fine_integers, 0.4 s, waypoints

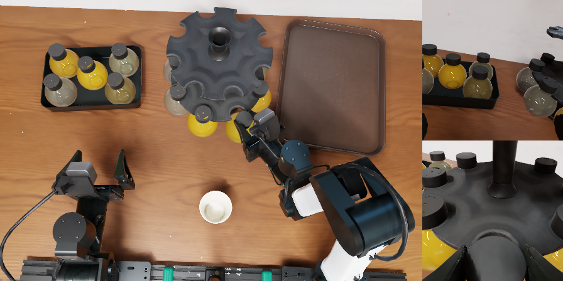R 370 -57 112, 81 56 -18, 57 -82 0, 41. L 243 252 193, 100 1 -8, 2 -99 16, 93. Camera 37 26 905, 33 0 -94, 3 -100 2
36955,-5746,11191,-20605,-6426,-17111,4119,24277,25225,19257,22269,1900,20561,9277

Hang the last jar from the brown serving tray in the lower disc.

37421,-5324,11316,-20542,-6400,-17190,3539,24276,25231,19276,22269,1890,20574,9277
